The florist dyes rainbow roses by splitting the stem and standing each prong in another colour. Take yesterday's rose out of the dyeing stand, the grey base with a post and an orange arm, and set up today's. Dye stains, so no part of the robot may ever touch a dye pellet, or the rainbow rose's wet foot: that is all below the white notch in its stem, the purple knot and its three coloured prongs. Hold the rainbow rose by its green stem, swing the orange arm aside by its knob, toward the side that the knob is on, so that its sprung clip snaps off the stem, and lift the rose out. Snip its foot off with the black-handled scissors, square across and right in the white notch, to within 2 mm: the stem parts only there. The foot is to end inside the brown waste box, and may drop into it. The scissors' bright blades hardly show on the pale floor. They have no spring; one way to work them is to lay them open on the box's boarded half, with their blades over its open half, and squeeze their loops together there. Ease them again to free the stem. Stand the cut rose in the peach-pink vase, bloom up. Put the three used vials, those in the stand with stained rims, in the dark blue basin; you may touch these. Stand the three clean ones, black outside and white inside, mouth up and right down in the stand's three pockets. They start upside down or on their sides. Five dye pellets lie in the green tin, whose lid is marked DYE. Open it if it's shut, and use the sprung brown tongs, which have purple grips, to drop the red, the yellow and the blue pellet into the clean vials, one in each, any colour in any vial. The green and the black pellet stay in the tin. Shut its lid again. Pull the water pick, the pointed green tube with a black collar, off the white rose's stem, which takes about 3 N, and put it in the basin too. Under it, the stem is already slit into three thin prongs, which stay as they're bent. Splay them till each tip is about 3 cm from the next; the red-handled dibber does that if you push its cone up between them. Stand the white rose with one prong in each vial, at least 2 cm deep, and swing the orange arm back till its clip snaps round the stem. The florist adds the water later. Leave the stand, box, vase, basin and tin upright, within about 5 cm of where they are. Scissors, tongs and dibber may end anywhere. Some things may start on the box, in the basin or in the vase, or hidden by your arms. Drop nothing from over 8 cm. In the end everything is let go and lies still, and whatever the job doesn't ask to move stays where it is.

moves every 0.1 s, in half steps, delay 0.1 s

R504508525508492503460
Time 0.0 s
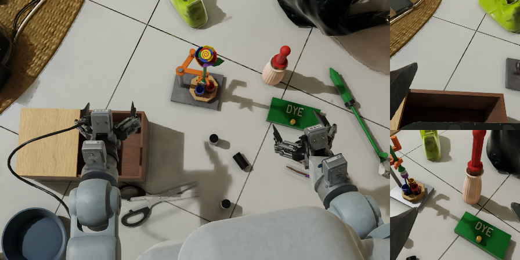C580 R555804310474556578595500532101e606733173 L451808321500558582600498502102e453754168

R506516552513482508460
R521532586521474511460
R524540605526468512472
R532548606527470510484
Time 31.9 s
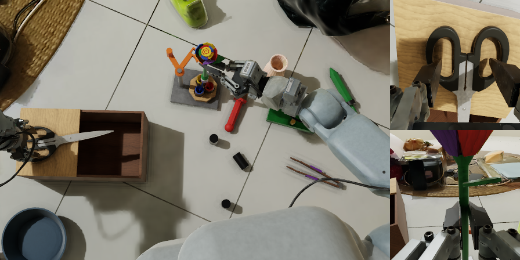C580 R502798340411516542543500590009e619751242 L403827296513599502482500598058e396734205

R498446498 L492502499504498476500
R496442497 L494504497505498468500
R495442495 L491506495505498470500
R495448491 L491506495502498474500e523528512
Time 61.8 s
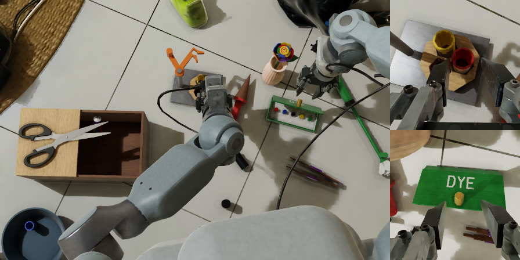C580 R570836329487597480598510485041e629710288 L511851338495581558600500509034e450764234

R504470484515466484500e509464507 L500508500
R500478486512472490500e502466512 L502500500
R500484490507480493500 Le487494516
R503494490503492496500 Le487494516
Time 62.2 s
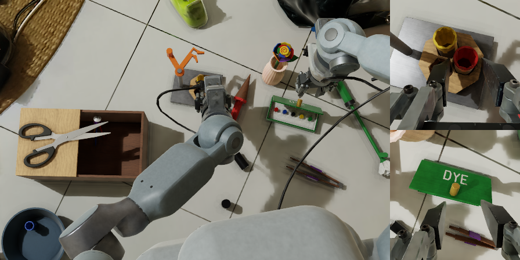C580 R571831328499599489600502505041e630704289 L511853338495582558600500509034e450764235

R499500494 L497498504
R503502496
R503504496
R503504496
R503502496
R503502496
R501502496
R501504496
R501504496
R501502496
R501502496
R501504496
R501504496
R501502496
R501504496
R501504496
R501502496
R501502496
R501504496
R501504496
R501504496
R501504496
R501504496
R500502498
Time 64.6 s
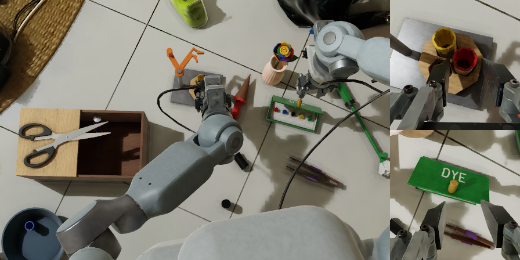C580 R571830327500599489600501507041e631703289 L511853339495581558600500509034e449763237

hold
hold
L500500500500500500466
L500500500500500500466
L500500500500500500477
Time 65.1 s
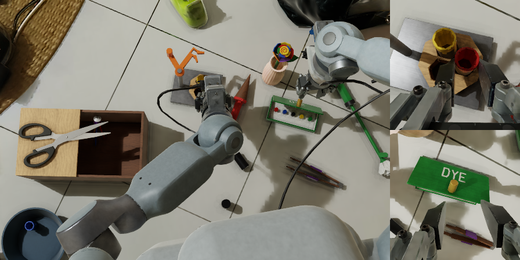C580 R571830327500599489600501507041e631703289 L511853339495581558600500509023e449763237

L502500498500500500477
L502500498500500500477
L500500500
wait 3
L502472500
L502446500
L498428498
L495424495
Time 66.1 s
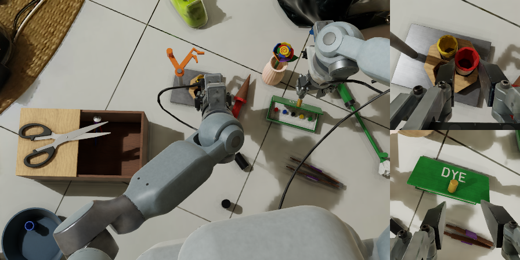C580 R571830327500599489600501507041e631703289 L510846338494582557600501509024e446763236

L473426476
L455428461e429486473
L432424441e410478456
L425410436
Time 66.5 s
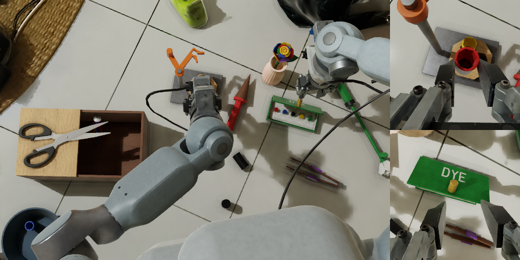C580 R571830327500599489600501507041e631703289 L502833332494582557600501509024e435761231

L420412427503498496490
L416416427
L413432422
L407442419500498498490
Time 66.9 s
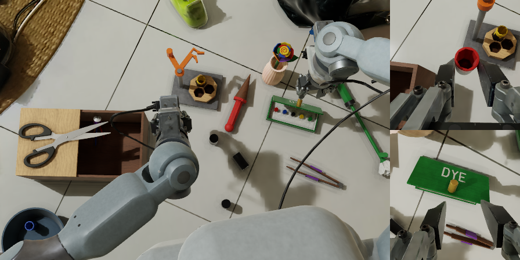C580 R571830327500599489600501507041e631703289 L483818316493582557599501510024e416752217

L420464427
L432476441
L450488456
L464492468
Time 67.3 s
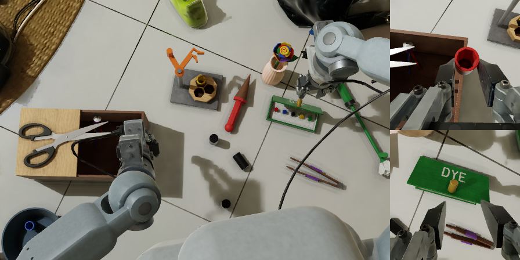C580 R571830327500599489600501507041e631703289 L465812301493582557599501511024e398735204

L453496461502498498490
L432496445
L410498426
L402496416500498502490e442350471
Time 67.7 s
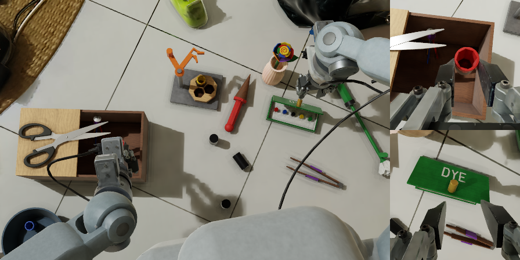C580 R571830327500599489600501507041e631703289 L454811293493582558599499512024e389720198

L409498421e457362487
L427500432
L446500453
L461502464498498500490
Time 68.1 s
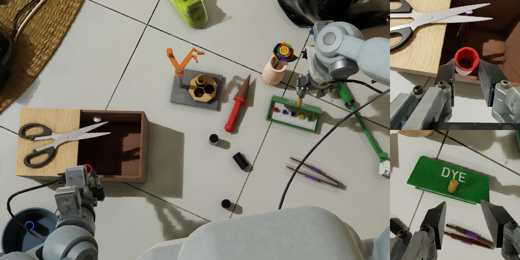C580 R571830327500599489600501507041e631703289 L436811279492581558599500513024e380693197

L452506456
L434512443
L409530423
L398542412498498502490
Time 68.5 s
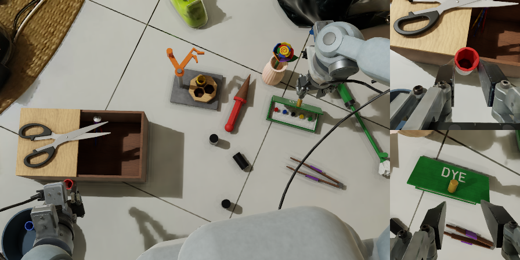C580 R571830327500599489600501507041e631703289 L425812270493581558599499514024e379680201

L391560406
L394568411
L396576415498498502490
L397580420
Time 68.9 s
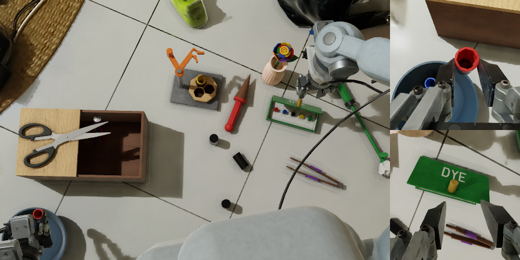C580 R571830327500599489600501507041e631703289 L405824253492581557599499515024e378677203

L417580437499498504490
L433580451
L464582472
L476584488
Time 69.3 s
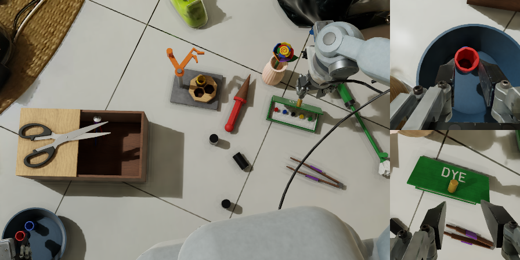C580 R571830327500599489600501507041e631703289 L392840241491582557599500516024e380688197

L490568502
L489552504
L493526505
L495508505e506508485
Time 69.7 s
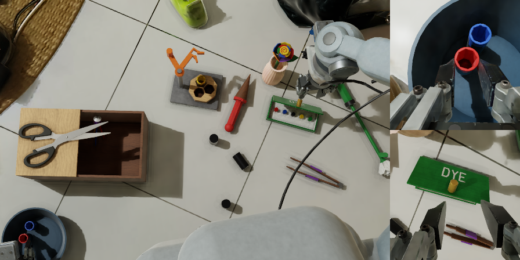C580 R571830327500599489600501507041e631703289 L390853239490582557599500516024e383700191

L499500506e504500488
hold
hold
hold
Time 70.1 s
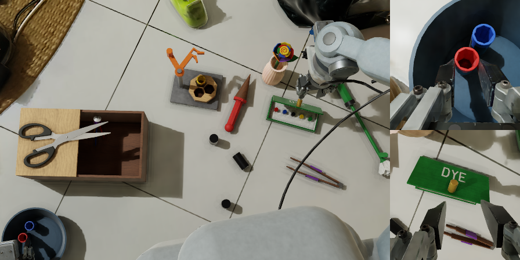C580 R571830327500599489600501507041e631704288 L389853240490582557599500516024e384701189

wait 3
R485508481508494501500 L500500500500498500514
R467516463514486504500 L500500500500498500512
R440528426517476509500 L500500500500500500510
R426534414524472512500
R413536394526468514500 L501470494
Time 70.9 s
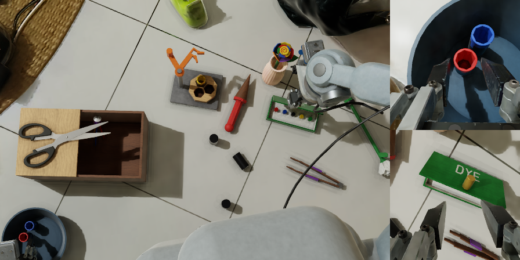C580 R563834321497600503598502519041e632706286 L389853240490582557599500517034e384700190

R412538387526466514500 L502440488
R410538385526466514500 L515430492
R412540387526466512500 L535434499
R425536397523470510500 L563448526
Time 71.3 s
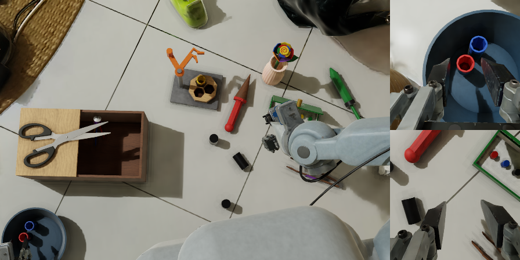C580 R546841302485596525590503543041e630715282 L390842239489581557599501516034e381692194

R435532409519474509500 L584460545
R457524437513482506500 L609462569
R473520453508488503500e487538480 L615460582503502496500
R489510482506496501500e496522483 L622458589
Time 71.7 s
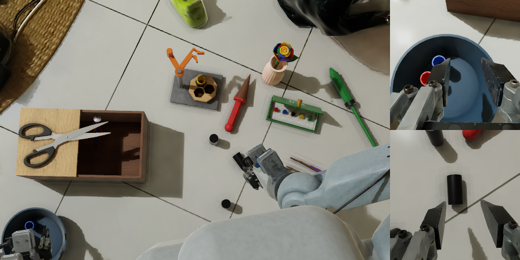C580 R533846286475591534581501558041e624726281 L406834248489582556599502516034e380688196

R497506491 L621458585
R499500504 L622456587503502496500
L622456587e527576458
L618456589e539598453
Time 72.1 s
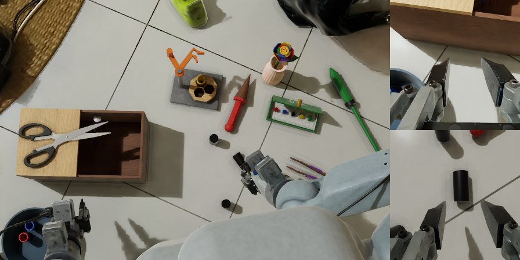C580 R532847284474590535581500559041e624728279 L430827264491582556599501514034e383698193

L615458584502500498500
L613464592
L615470596505502497500
L612484598
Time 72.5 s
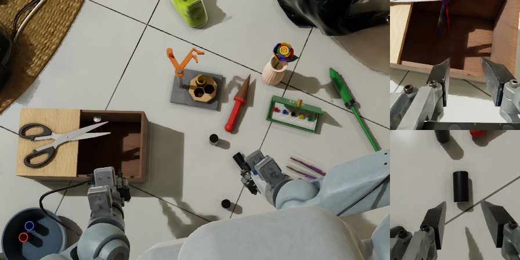C580 R532847285474590535581500559041e624728279 L453821281491582556599501513034e394722188

L606498599
L600514602502502500500
L593526603
L586540602500504500500
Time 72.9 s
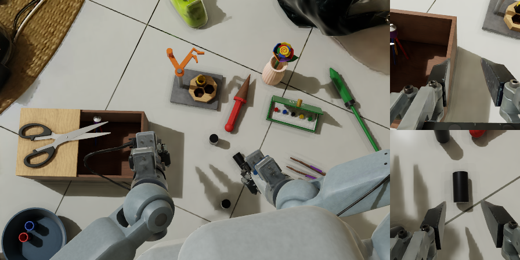C580 R532847285474590535581500559041e624728279 L476821301493582557599500512034e413748197

L580550601
L575558603
L578560601500502502500
L567556593
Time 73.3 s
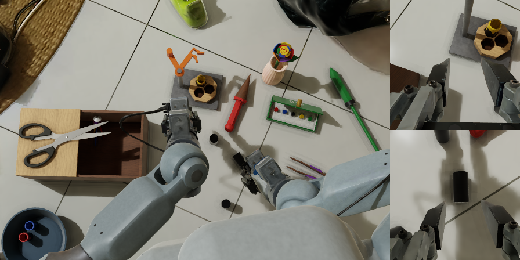C580 R532847285474590535581500559041e624728279 L494830322495581558599499510034e431761215

L558552584497502504500e556508600
L541540563e532498584
L527526547502502502500
L511516520
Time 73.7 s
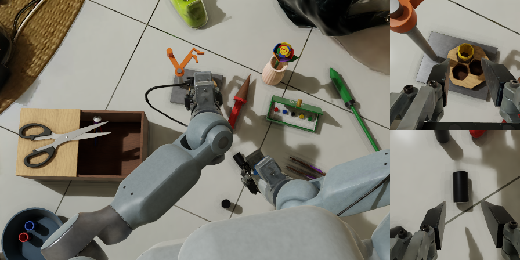C580 R532847285474590535581500559041e624728279 L505838338495582558600499509034e443763231

L501508504
hold
hold
hold
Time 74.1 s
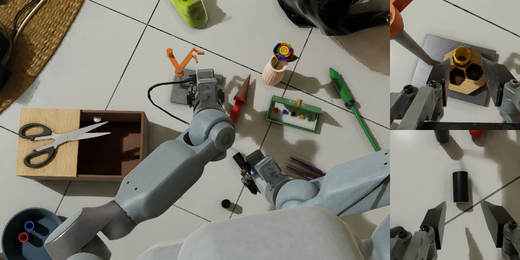C580 R532847285474590535581500559041e623729279 L506840339495582558600500509034e444763234

R495518503 L499520508
R493536507 L498542514
R492546511500502500500 L494550511
R496546512 L494546511e504494527
R497538510 L496540512e502492529
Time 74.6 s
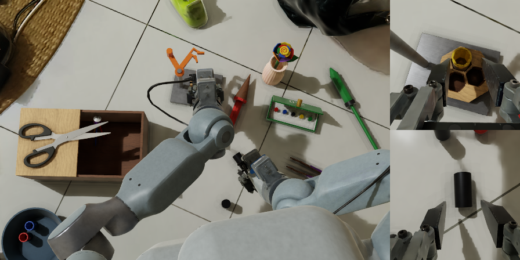C580 R530854286474590535581501558041e621732279 L506847341496581558600499508034e446763236

R498532510 L496534514
R499518506 L497520506
R502508502e501506492 L498508502
Re503504492
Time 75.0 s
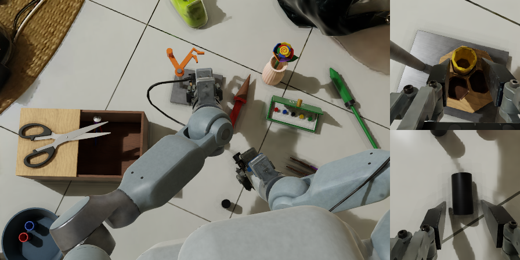C580 R530859288474590535581500558041e618734279 L506853343495582558600500508034e446762239

hold
hold
hold
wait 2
R500500500500500500460 L500500500500500500466
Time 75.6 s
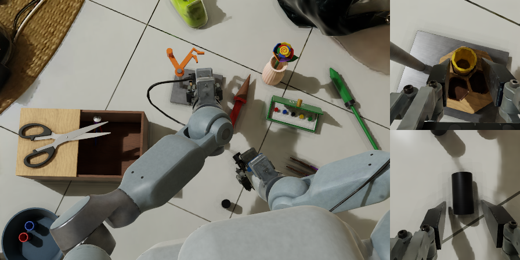C580 R530859288474590535581500558041e618735278 L506853343495581558600500508034e446762240

R500500500500500500460 L500500500500500500466
R500500500500500500471 L502500500498500500477
R500500500500500500478 L502500498498500500477
R500500500500500500478 L502500498500500500477
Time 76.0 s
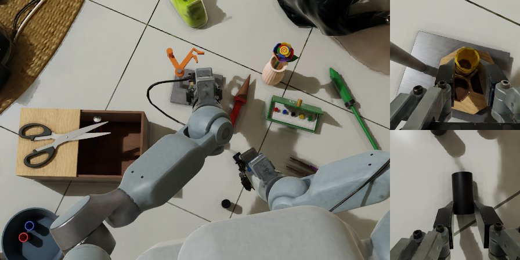C580 R530859288474590535581500558023e618735278 L506853344495582558600500508024e446762240

R500500500500500500478
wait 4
L502474498
L502448498
L498430498
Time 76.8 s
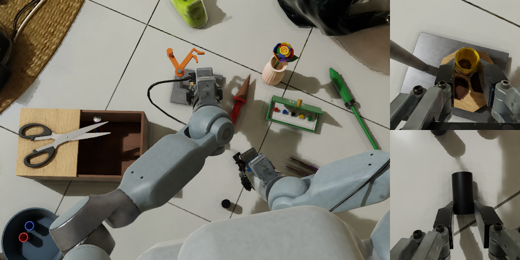C580 R530859288474590535581500558023e618735278 L506848343495582557600501508024e445762239

L495428495
L474432474500494500490
L461436452500488498490e454494467
L447436425500484498490e444494445
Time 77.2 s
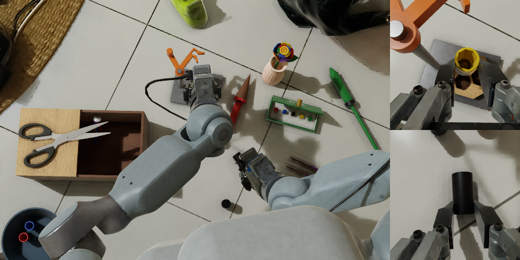C580 R530859288474590535581500558023e618735278 L502836339493582557599500512024e440762235

L440424414502482500490
L440422406500482498490
L437420407502480498490
L433420409502480498490e470490402
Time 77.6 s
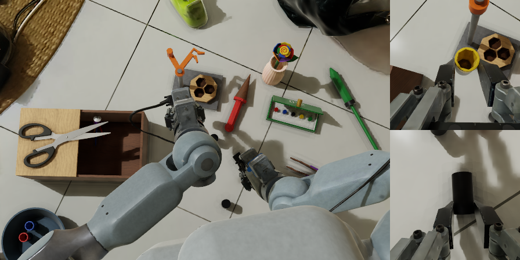C580 R530859288474590535581500558023e618735278 L489823321485582555597501525024e430760221

L438422405501482496490e480488394
L424434401500480498490
L418444402502478500490
L410464401500480500490e461448385
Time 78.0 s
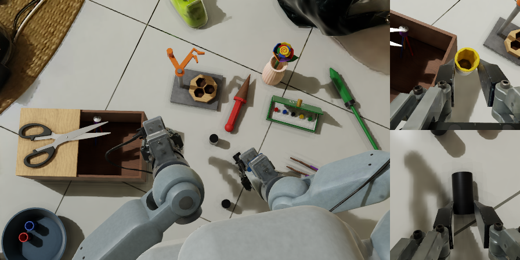C580 R530859288474590535581500558023e618735278 L474809301477582553592500539024e423755201

L406478403500482500490e460434377
L398502401500480500490
L395516407500482500490
L392532413498484502490e443392423
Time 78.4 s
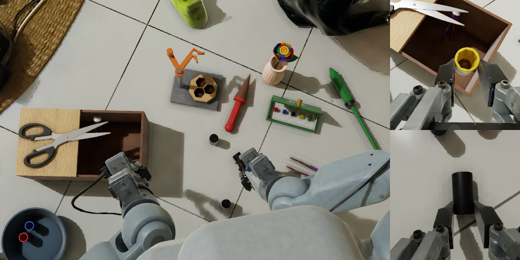C580 R530859288474590535581500558023e618735278 L455807282471581550586499552024e412741180

L393542417498486502490e456394433
L387550416497484504490
L385552416497486504490
L387552416497486504490
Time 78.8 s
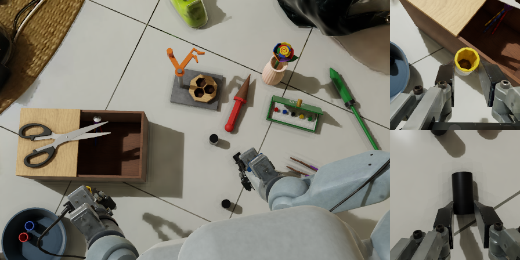C580 R530859288474590535581500558023e618735278 L431816263466582546579498562024e400717169

L385552416497486504490
L387552416497486504490
L385550418497486506490e490444486
L387550418497486504490e501458480
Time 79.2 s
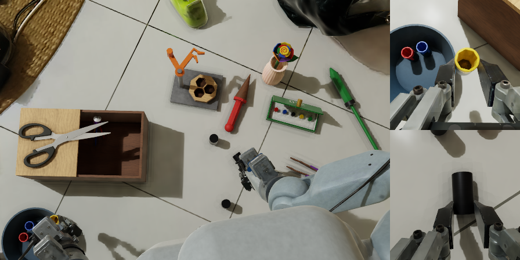C580 R530859288474590535581500558023e618735278 L410827247461582542572498570024e395702167

L385552418497486504490
L405558433497488504490
L425562450497492504490
L456572473
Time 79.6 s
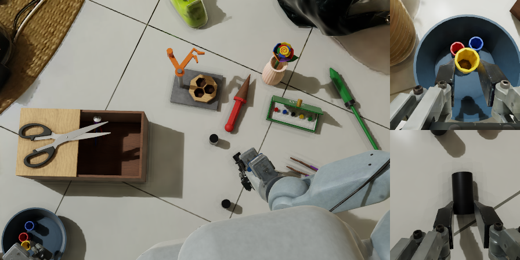C580 R530859288474590535581500558023e618735278 L394837235458582539566499575024e396700164

L474582486e546572475
L488570496e543566480
L488552498
L491526503
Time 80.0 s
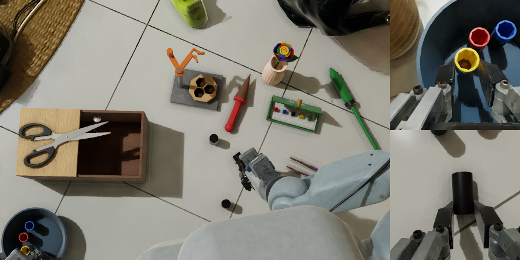C580 R530859288474590535581500558023e618735278 L391851232457582538565500576024e403710160

L494508499
L496500501
L496500501
L496500501
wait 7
R498472502 L500500502500498500515
R498444502 L500500500500498500515
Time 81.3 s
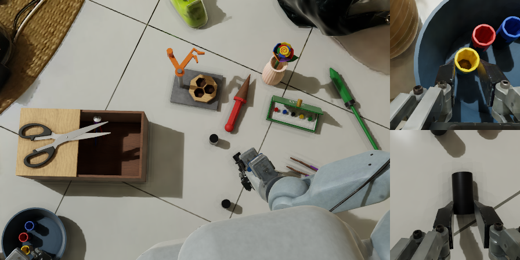C580 R530858287475590535581500558023e619734278 L390853232456582537565500576024e405713160

R481426515514490504490 L500500500500498500513
R470424526523482506490 L500500498500500500505
R465430533533474507490 L505472495
R459434542542470506490e509492497 L509446491
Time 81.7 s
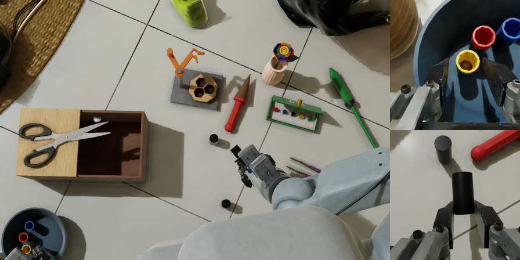C580 R527844292469584544576494565023e622730280 L390852232456582537565500576038e404711160

R461438543542468506490e507496497 L524430500503502496500
R461440543542468506490 L537426508503504494500
R462440549544468505490 L556436529506510489500
R460440551544468505490 L576450548511516481500e485458504
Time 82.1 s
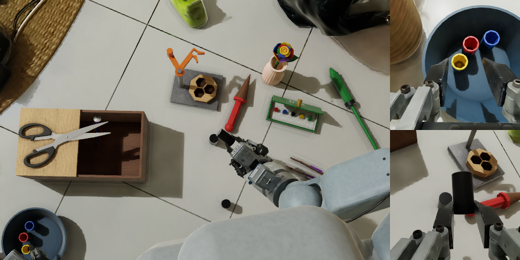C580 R517829302450562560557471577023e623728281 L396838234461582541568496573038e398699162

R465446545540472506490 L591452565514520478500e487466506
R472454540534476505490e501492506 L599450570514522476500
R482468528524484502490e504494501 L603448578514524474500
R488478523516490502490 L602450574514524474500
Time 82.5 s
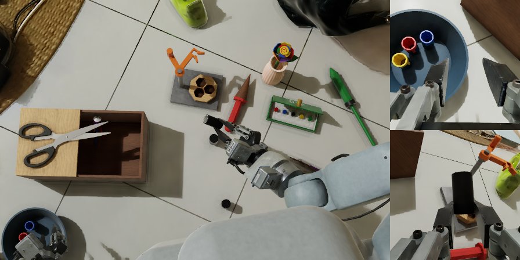C580 R510819308438546563545455577023e622726283 L413829247480583552576479562038e395693164

R492490511508494501490 L602450574516522474500e492492511
R499498506 L602452574514522474500e497504508
L601458578514524474500
L600460584516524474500
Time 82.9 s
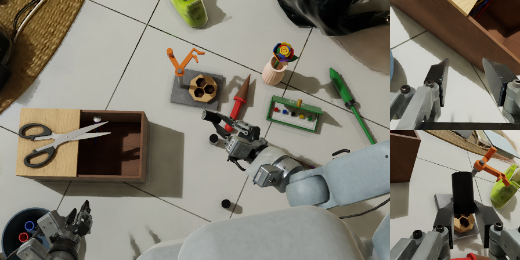C580 R509817310436543564543451576023e623725283 L437819264509577563579456543038e392694168

L603470578516524474500
L605474579516524474500
L603482580516524474500e526588502
L602486584516524474500e536602505
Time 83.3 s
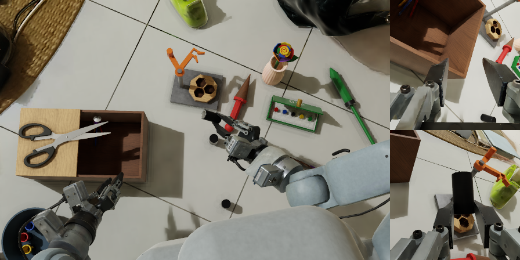C580 R510817310436543564543451576023e623725283 L457813278532567567576440525038e393703171

L600494586516524474500
L600498586516524474500
L600502584516524474500
L600502584516524474500
